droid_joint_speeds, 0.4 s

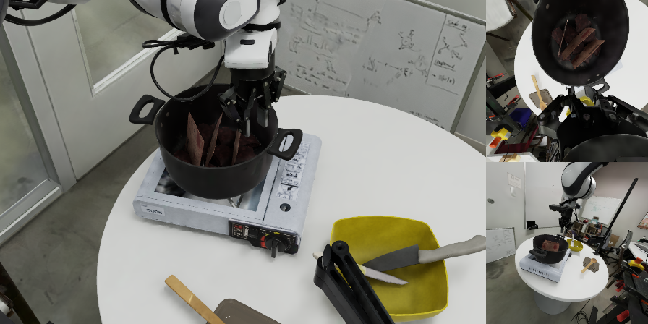R joints 36 41 -36 -95 21 124 97, 664 53 250, -6 -9 -99, 97 -22 -4, 34. Camera 87 -369 941, 53 41 -74, 61 -79 0

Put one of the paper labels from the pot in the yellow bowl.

[0.12, 0.00, 0.11, 0.04, 0.23, -0.07, 0.56, 0.62]
